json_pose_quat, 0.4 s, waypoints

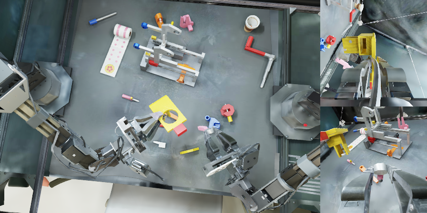R -120 -123 183, 82 52 -24, 46 -85 -26, 21. L -94 29 226, 62 -78 -3, 34 24 91, 7. Camera -196 22 919, 19 1 -98, 9 -100 1
{"right": {"position": [-0.120, -0.123, 0.183], "rotation": [0.250, -0.780, -0.115, -0.562], "gripper": 0.021}, "left": {"position": [-0.094, 0.029, 0.226], "rotation": [0.691, 0.611, 0.376, 0.086], "gripper": 0.007}}

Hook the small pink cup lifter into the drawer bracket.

{"right": {"position": [-0.146, -0.103, 0.213], "rotation": [0.254, -0.669, -0.198, -0.670], "gripper": 0.000}, "left": {"position": [-0.088, 0.029, 0.238], "rotation": [0.694, 0.599, 0.392, 0.078], "gripper": 0.000}}
